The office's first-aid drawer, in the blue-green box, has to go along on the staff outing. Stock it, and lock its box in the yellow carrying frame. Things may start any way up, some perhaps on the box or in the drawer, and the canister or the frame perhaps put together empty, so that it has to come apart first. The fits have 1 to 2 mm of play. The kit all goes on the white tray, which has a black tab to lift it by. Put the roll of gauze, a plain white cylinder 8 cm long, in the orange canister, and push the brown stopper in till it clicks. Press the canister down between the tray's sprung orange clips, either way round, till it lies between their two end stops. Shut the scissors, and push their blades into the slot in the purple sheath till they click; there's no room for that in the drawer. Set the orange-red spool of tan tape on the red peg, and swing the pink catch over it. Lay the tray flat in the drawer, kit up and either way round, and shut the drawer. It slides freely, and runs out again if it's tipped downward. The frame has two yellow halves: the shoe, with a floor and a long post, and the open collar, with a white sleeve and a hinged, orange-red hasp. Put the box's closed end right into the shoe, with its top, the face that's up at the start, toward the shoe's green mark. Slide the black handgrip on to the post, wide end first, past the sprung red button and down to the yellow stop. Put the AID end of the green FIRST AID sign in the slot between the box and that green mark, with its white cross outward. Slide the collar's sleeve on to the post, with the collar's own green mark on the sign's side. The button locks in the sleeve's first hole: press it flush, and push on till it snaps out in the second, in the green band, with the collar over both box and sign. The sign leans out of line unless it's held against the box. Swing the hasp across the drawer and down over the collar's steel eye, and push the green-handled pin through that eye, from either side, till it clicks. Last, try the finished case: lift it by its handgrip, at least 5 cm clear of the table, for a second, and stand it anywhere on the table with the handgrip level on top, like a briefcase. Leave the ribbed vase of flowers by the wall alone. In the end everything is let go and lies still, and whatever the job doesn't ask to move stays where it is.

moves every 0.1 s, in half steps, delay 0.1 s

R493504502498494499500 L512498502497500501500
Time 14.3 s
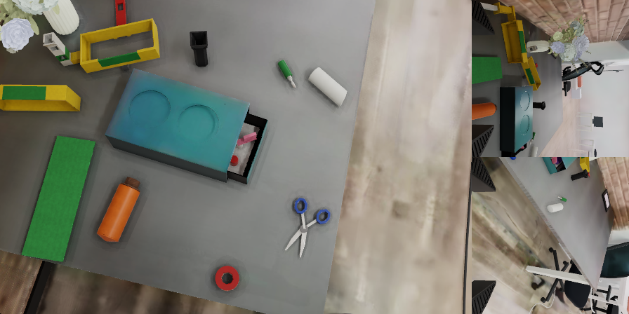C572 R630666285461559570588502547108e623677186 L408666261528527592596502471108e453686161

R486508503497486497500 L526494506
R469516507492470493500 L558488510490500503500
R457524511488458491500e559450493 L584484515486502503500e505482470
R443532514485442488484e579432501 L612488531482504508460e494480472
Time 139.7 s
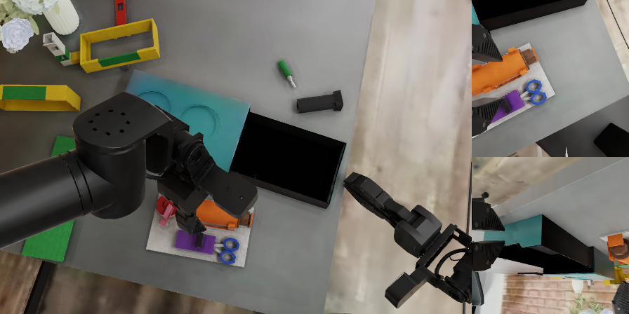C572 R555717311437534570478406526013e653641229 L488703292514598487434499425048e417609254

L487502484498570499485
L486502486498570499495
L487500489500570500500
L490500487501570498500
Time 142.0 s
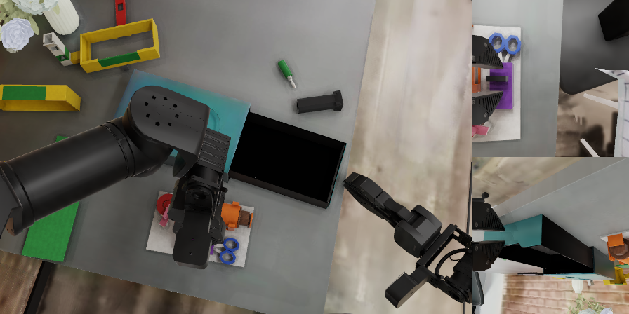C572 R555717311437534570477406526013e653641229 L483713283496598480402500518031e429618263

L498506493500500500469
L499500497500500500479
L498500499500500500493
L500500500500500500493
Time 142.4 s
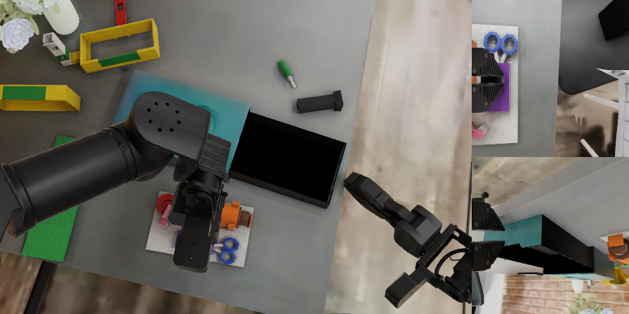C572 R555717311437534570477406526013e653641229 L483716282496598480402500518008e429619263

L500500500500500500493
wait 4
L498488499
L498476499
L500452500
L502434501
L504428506502496501493
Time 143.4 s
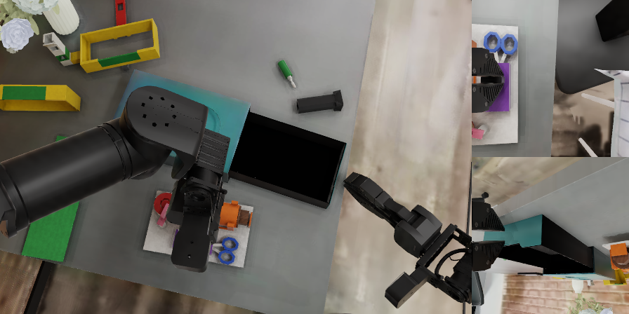C572 R555717311437534570477406526013e653641229 L483709281496598479402500518008e428615262

L507432509502490501493
L515444521503472499493
L523454528503454499493
L526462532500444500493
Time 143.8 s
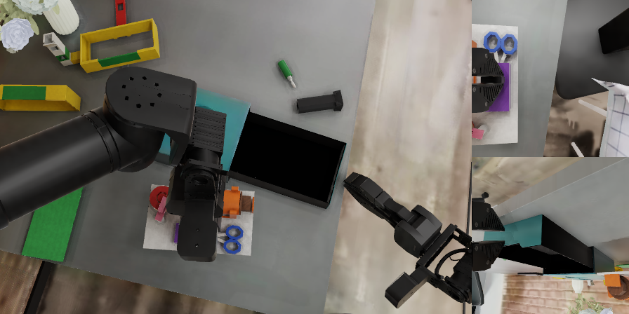C572 R555717311437534570477406526013e653641229 L486697284500598479400500502008e426609260

L528468532500442500493
L527476534502440501493
L530478533502438501493
L530482533500440500493
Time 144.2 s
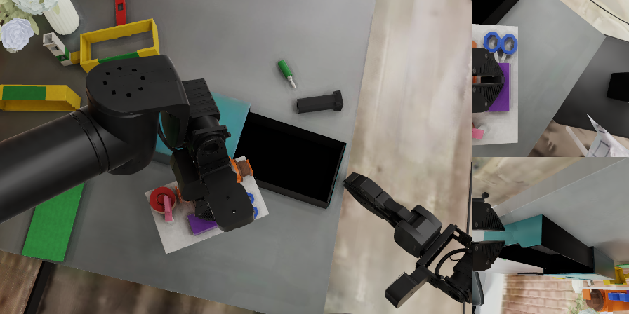C572 R555717311437534570477406526013e653641229 L492692291508598481409500458008e425604258

L530484533500440500493
L532486534500440500493
L535486533502440501493
L535488533502440501493
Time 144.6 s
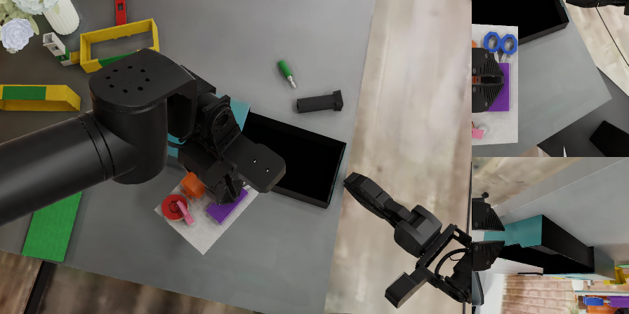C572 R555717311437534570477406526013e653641229 L498690299516598487438499422008e426602258

L533488532500442500493
L533492532500442500493e522506515
L535494533500440500493
L537496532501440498493
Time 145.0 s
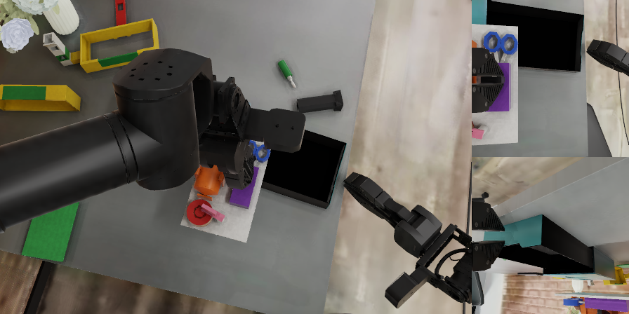C572 R555717311437534570477406526013e653641229 L504689306519598495479499402008e430601260

L536496535503440499493
L536498535500440500493
L538500534498440499493
L538502534499440497493
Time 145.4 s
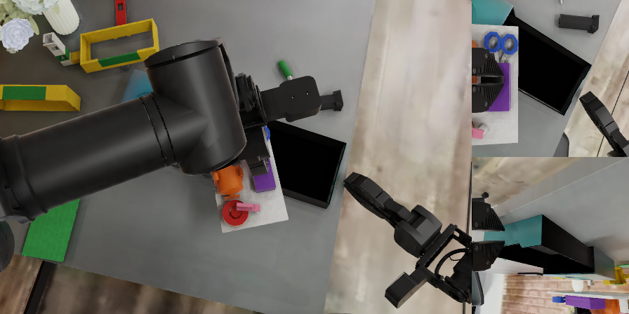C572 R555717311437534570477406526013e653641229 L511689313518598505525501403008e438606266

L538504534500440496493
L538508536500438496493e542510514
L536512540499432497493e537486510
L525518551501426503493
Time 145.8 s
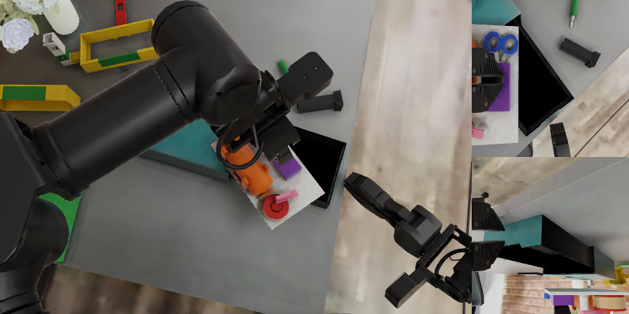C572 R555717311437534570477406526013e653641229 L519691318517598512560499420008e446613270

L518524552500424504493
L515528540499438504493
L515526527499454502493
L514518514500470500493
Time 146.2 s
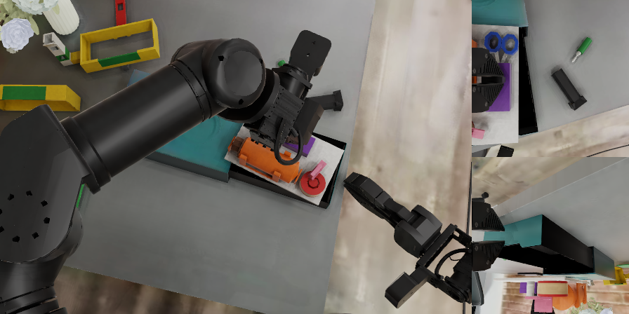C572 R555717311437534570477406526013e653641229 L524695327508598518590500457008e451614272

L510510506499484497493
L506504500499494497493
hold
hold
